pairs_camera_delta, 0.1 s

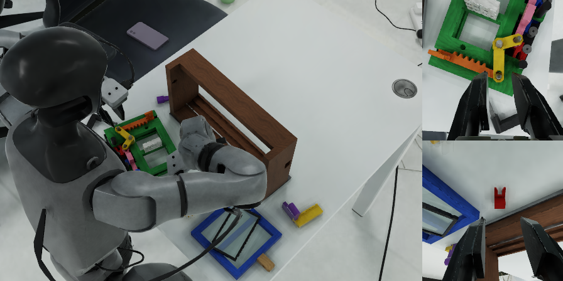R 16 72 1146, 26 50 83, -14 -83 54, 36. L -217 -47 1203, 37 75 55, -66 63 -41, 24. Camera 1054, 0 -55 -84

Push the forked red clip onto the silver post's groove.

R: position x=+2 y=+3 z=+6 grip=+1 | L: position x=+0 y=+0 z=+0 rotation rx=+0.1 ry=+0.0 rz=+0.0 grip=+1
